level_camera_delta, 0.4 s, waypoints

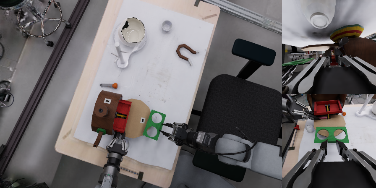R 101 919 -24, -67 70 24, 34 1 94, 29. L -78 965 -31, 20 47 86, -97 -3 24, 9. Camera 1037, 1 99 13, 100 -1 0

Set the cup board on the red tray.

R455491520501488499471 L500500500500500500491
